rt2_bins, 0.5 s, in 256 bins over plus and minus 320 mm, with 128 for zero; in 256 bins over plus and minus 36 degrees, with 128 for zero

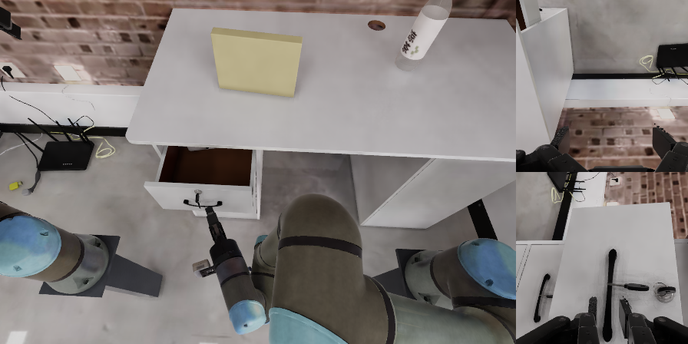R 155 136 -179, 87 44 -22, 20 9 97, 26. L 373 540 228, 48 1 -87, -2 100 1, 88. Camera -112 -15 560, 49 2 -87, 5 -100 0

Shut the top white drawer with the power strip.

0 132 130 127 127 128 126 229 128 128 128 128 128 128 0
